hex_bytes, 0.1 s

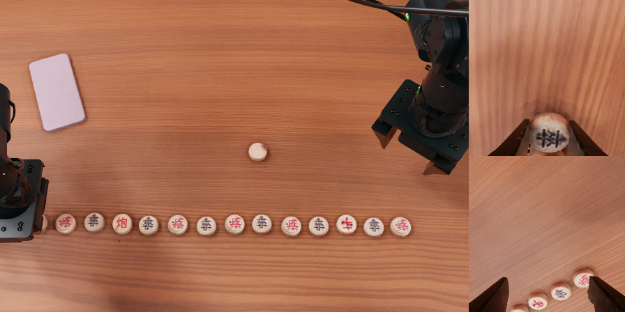R 225 623 312, 0 100 -1, 80 0 -61, 58. L -277 686 240, -3 100 0, -2 0 100, 23. Camera 707, 0 90 44, 100 0 0

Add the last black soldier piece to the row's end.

8008008008008008005B88008048027F67FE805FFF
